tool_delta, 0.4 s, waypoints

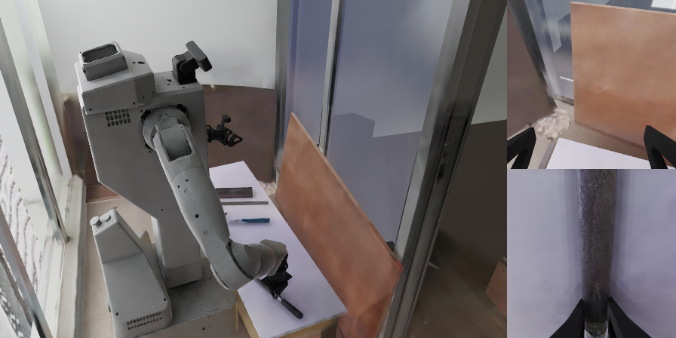R 86 1387 1178, 1 100 0, 76 -1 66, 18. L -92 1170 2005, 76 36 54, 57 0 -82, 89. Camera 1402, 0 56 83, 100 0 0

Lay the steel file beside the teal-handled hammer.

R504500468500500500482 L500500500500500500500
